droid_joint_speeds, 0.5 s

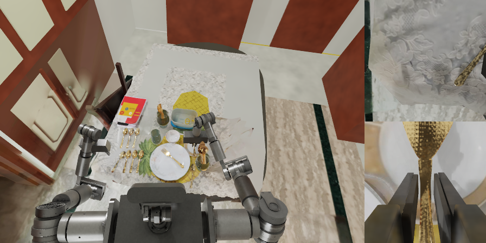R joints 150 -92 -113 -59 20 114 23, 535 -177 58, 4 0 -100, 0 -100 0, 10. L joints -116 -88 106 -110 -13 133 -20, 458 404 98, 1 -2 -100, -5 -100 2, 80. Camera -110 -49 1316, 55 -4 -83, -2 -100 3

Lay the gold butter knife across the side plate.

[-0.08, 0.01, -0.03, 0.02, -0.01, -0.13, -0.02, 1.00, 0.00, 0.00, 0.00, 0.00, 0.00, 0.00, 0.00, 0.00]
